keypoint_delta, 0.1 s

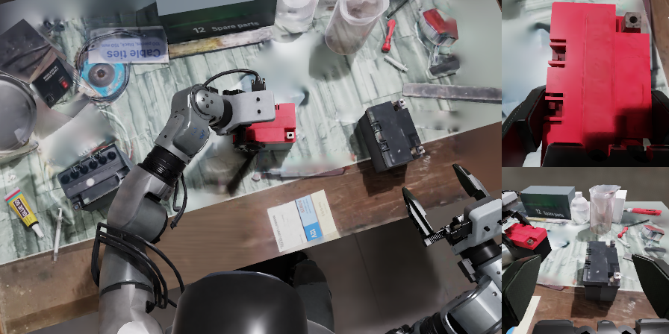R 275 668 91, -40 25 88, 92 7 40, 82. L 18 798 212, 61 79 2, 4 -1 -100, 69. Camera 861, 0 99 17, 100 0 0

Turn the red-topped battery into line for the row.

R500500500 L501502500499499538503498457
